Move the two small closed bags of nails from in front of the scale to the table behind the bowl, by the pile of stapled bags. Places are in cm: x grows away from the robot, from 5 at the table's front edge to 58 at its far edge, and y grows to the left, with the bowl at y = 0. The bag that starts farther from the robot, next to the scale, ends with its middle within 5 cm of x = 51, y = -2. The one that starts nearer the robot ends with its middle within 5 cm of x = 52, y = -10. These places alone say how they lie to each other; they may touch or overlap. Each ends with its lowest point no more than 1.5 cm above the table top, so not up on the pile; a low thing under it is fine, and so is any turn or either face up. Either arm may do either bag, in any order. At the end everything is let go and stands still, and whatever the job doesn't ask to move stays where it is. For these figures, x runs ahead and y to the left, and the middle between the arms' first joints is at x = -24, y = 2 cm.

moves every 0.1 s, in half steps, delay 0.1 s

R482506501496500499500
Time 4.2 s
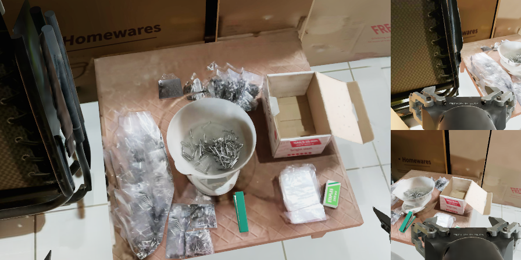C565 R586703314466557574591501541102e601663169 L425705294509558581599503487102e461672153

R465510502492500499500
R426514507486500498492e538510527
R401522509480500497492e670438572
R369524508478496498487
R359550494467496492491e740428741
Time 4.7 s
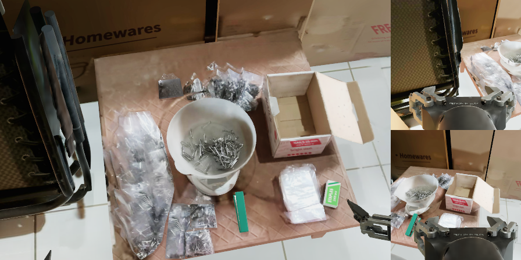C565 R574705318469564571593504537095e614662178 L425705294509558581599503487102e461672153

R344560487459496489487e680482807
R338566484456496484491e598542836
R342572474453496480487e527566846
R348576474453494476491e448598810
R354578466458496474488e389618753
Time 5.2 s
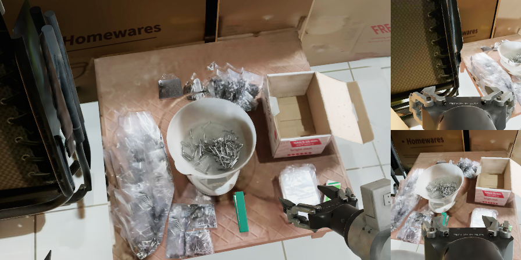C565 R544715318469578554593515532077e637665224 L425705294509558581599503487102e461672153

R346572465463496477492e347620701
R347564457478502488495e373558691
R369552459492514499500
R417558453497516493500
R431556453499510492500
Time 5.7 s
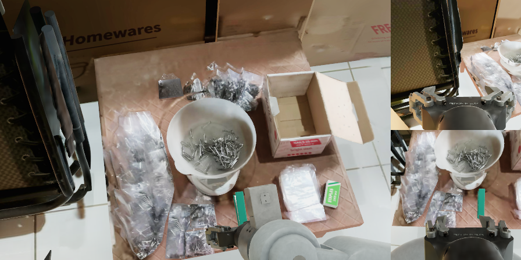C565 R511732306481591535597514518067e614678271 L425705294509558581599503487102e461672153

R457542468501506494500
R473528479503504496500
R490514490e469478537
R498504498e488486520
R501498504
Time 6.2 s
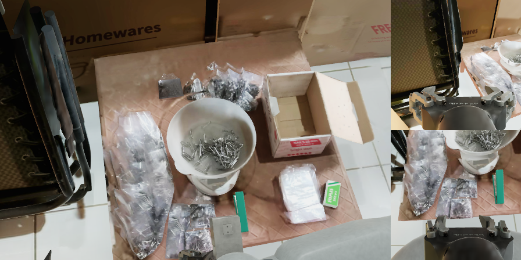C565 R503740299485592536599511512067e600669294 L425705294509558581599503487102e461672153

hold
hold
R496516510
R493532517
R492548521
R492556523498498498500e486496510
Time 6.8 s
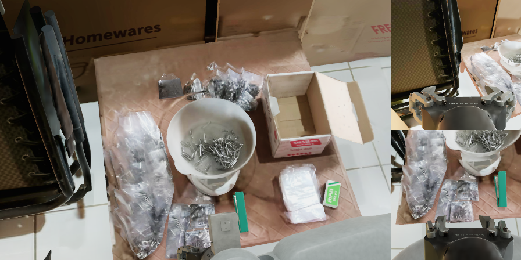C565 R502744301485592537599511512067e599668295 L425705294509558581599503487102e461672153

R495548519e487490514
R499534520
R498522510
R501514504
R500508500500500500467e494492509
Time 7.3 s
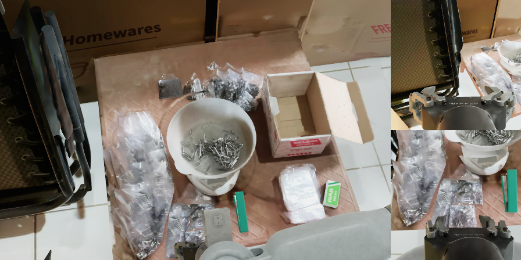C565 R500753305486592536599510513067e597668296 L425705294509558581599503487102e461672153

R498504500500500500467e494490511
R504504501500500498476
R506504501500500498484
R506504501500500498484
R506504501500500500484
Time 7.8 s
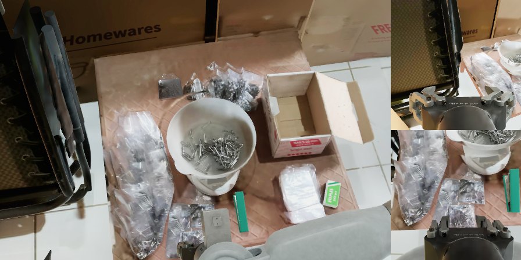C565 R499753305485592536598511513051e596667297 L425705294509558581599503487102e461672153

R506498491
R507492481
R505474481
R502458488e495478519
R498438498e493464529
R497422504
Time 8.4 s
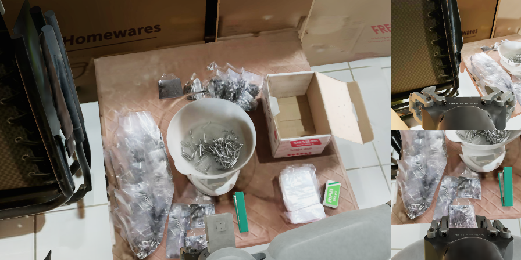C565 R501748301486592535599510513051e597664299 L425705294509558581599503487102e461672153

R493436503
R493456505
R498478502e490472523
R498490502e489476518
R499496504
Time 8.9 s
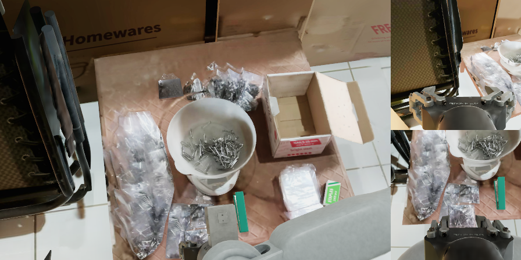C565 R501736302485592536599511513051e596658304 L425705294509558581599503487102e461672153

hold
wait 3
R501484508
R502468514500498498490
R507444544505498497490e505436531
R511430567504496499490e516414535
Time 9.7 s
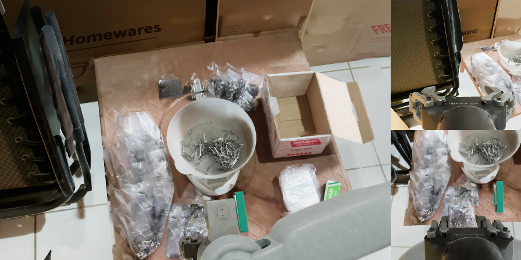C565 R501733303486593535599510514051e596654306 L425705294509558581599503487102e461672153

R518438605508494499490
R525456626509496497490
R530478633505498497490
R529490635505498497490e532450502
R533496636507500497490e524458500
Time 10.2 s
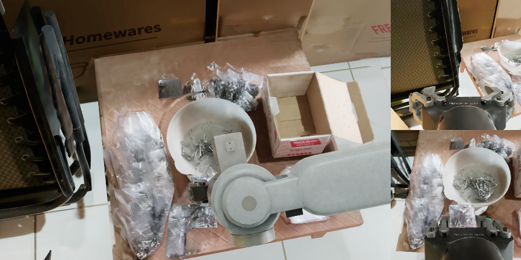C565 R505723328485592537598508521051e604638310 L425705294509558581599503487102e461672153

R534496634507498495490
R536500632505498495490
R534498634505500497490
R535496634505500497490e500502498
R534496634505498497490e494506501
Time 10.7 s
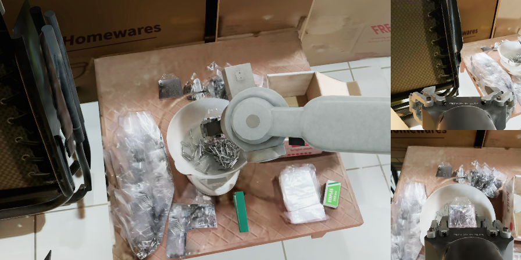C565 R512722360486591540597504525051e606631310 L425705294509558581599503487102e461672153

R532500629503498496490
R532500629505498497490
R532494631505500497490
R534498630505500497490
R533512627505498495490
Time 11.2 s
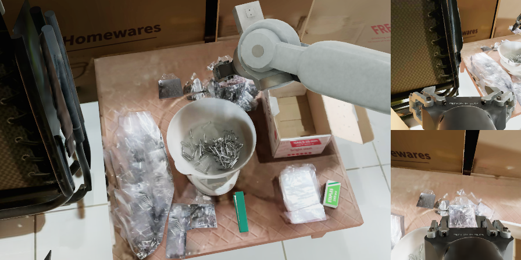C565 R519722392486590542596501529051e601630313 L425705294509558581599503487102e461672153

R536530622503498494490
R531564601
R533594581501502496490e414530513
R527612543e420540506
R525604529
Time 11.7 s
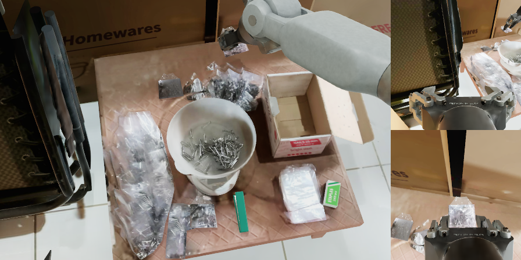C565 R523738418486589543595499532051e582635317 L425705294509558581599503487102e461672153

R518580513
R513558504
R508540503
R506534501
R504520499500500500519
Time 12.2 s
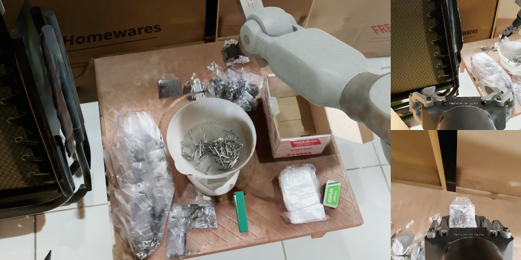C565 R525752420487589543595498532049e572643316 L425705294509558581599503487102e461672153

R506508499500500500519
R504504499500500498514
R504504499
R504504499
R502504498
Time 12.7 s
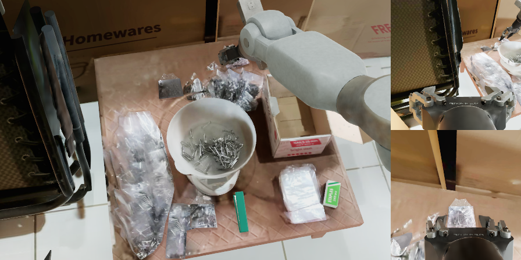C565 R525753420487589544595498532066e571644315 L425705294509558581599503487102e461672153

R502504498
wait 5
R500480498
R501462494
R498424489
R497396483
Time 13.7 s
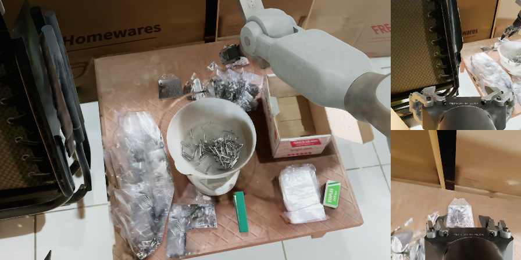C565 R527747419489589544595496531066e578639316 L425705294509558581599503487102e461672153

R486382463
R479380444
R467410411501502508500
R460438392502508513500e578466481
R458474371500508512500e565484479
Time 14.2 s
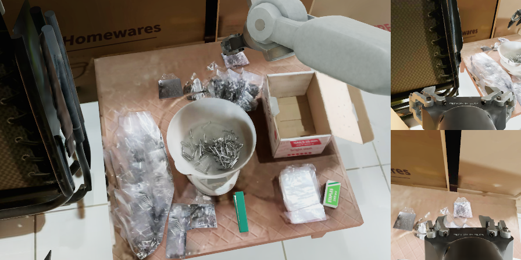C565 R524724405488588545596499527066e596628315 L425705294509558581599503487102e461672153

R460488367501506508500
R461498363498506510500
R459500363496504510500
R461500365498506510500e526544476
R460500367498506510500e520556477
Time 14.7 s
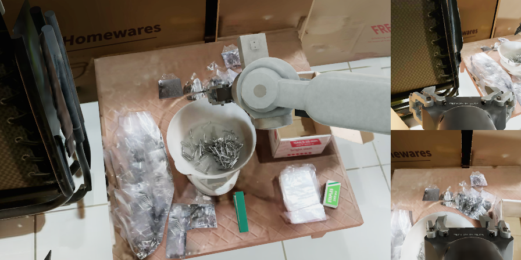C565 R516722374486587547598506518066e607629310 L425705294509558581599503487102e461672153

R459504363498508510500
R461502365498508510500
R459506363498506510500
R463510366498506510500
R471534365497504508500
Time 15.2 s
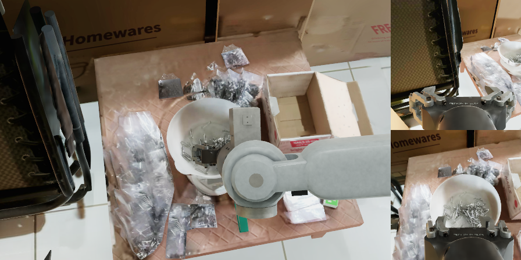C565 R508722342484585550599514508066e607641307 L425705294509558581599503487102e461672153

R478552370497504506500
R489572386
R496580404
R505566436
R505550458
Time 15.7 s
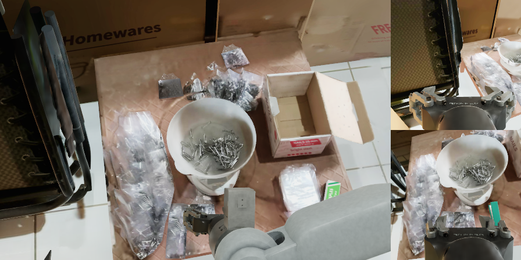C565 R504736316482585550598518505066e601653304 L425705294509558581599503487102e461672153

R503522484
R501508492
hold
hold
R497514508
R493530515500498500500
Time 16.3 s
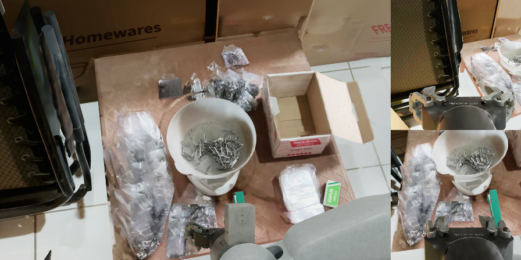C565 R504741313482585549598518505066e600657303 L425705294509558581599503487102e461672153

R496546524
R495554528
R498546524
R497534518
R498520510
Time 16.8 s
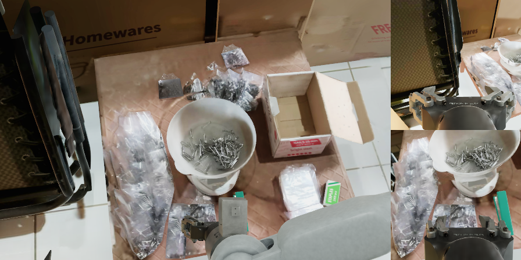C565 R502752319482585549598517506066e599659302 L425705294509558581599503487102e461672153

R499512506
R500506502500498500468
R500504498500498500468e497492506
R504504499500500500477e497492506
R504502499498500498479
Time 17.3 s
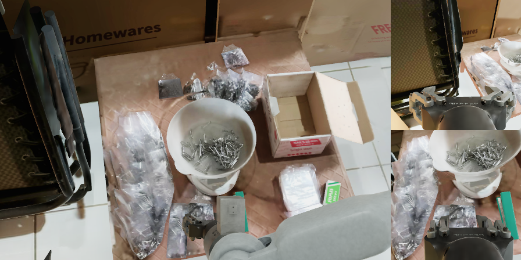C565 R502753320481585550598518507056e598659302 L425705294509558581599503487102e461672153

R504502499498500498479
R504502499498500498479
R503486496
R503470494
R498438498
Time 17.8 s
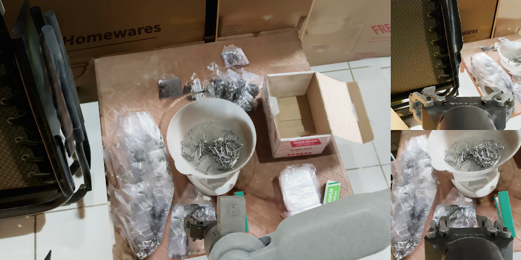C565 R502751319482585549598517507056e598657303 L425705294509558581599503487102e461672153

R500416502
R495424505
R495442505
R499470504
R499488504
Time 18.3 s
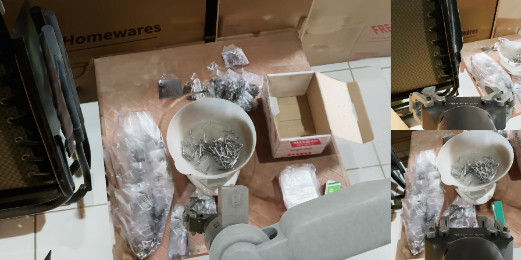C565 R502737318482585549598517507056e599652306 L425705294509558581599503487102e461672153

R504498503
R504498503
hold
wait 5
R499482506
R500466514502498498490
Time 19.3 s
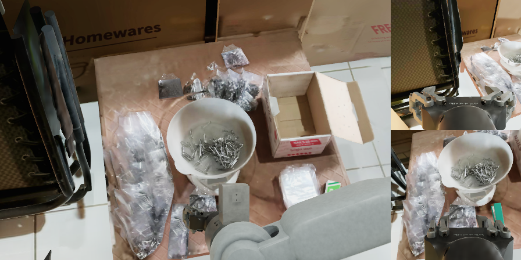C565 R503735319482586548598517507056e600649307 L425705294509558581599503487102e461672153

R498444548505494497490
R500432571503492494490e510434524
R499442609507492495490e510434522
R501460632509492493490
R508482639508494491490
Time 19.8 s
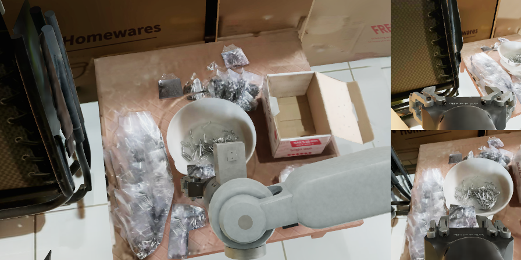C565 R502723338483585549598511515056e601639310 L425705294509558581599503487102e461672153

R506490641505494493490
R508496639505496493490
R506496639505496493490e483502507
R503498635505494493490e477510506
R503500635505496495490
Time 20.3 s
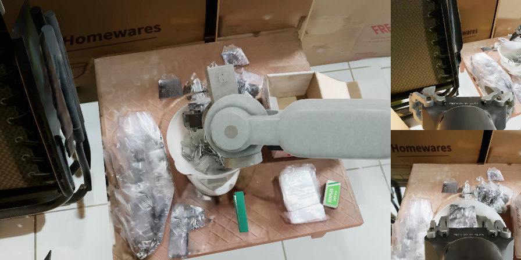C565 R503722368484585551597504523056e599634313 L425705294509558581599503487102e461672153

R505502633503494492490
R508496638505494493490
R509512634506494491490e441506514
R512530630506494489490e427514514
R509570601501498494490
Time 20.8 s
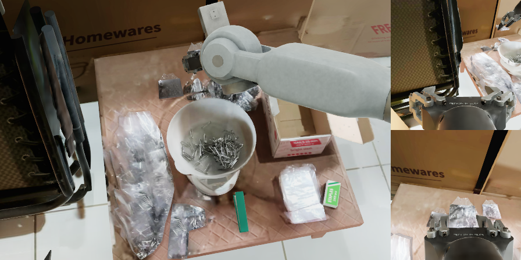C565 R503723401485584553595497531056e587634316 L425705294509558581599503487102e461672153

R512598583
R514614547
R514612525
R510586512
R507562505
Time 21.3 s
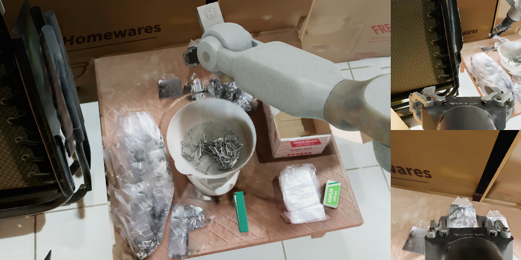C565 R503746416486584553595496532056e569643315 L425705294509558581599503487102e461672153

R505540505
R504534501
R502520498
R500508498
hold
